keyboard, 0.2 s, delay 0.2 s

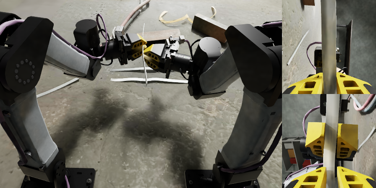R 14 386 419, -95 -6 29, -7 100 -2, 13. L 3 387 467, 95 5 30, 2 -99 11, 13. Camera 564, -1 82 57, 100 1 0

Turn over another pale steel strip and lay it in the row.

R> d1 w1 x13 L> d1 x13
